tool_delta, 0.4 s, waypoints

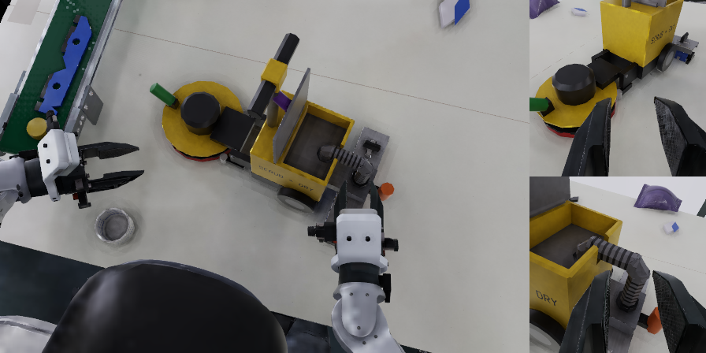R 120 621 165, 9 20 98, 98 -19 -5, 28. L -177 634 206, 93 26 27, 28 -1 -96, 30. Camera 761, 0 96 28, 100 0 0

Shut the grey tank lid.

R580487515565469470501 L500500500500500500501
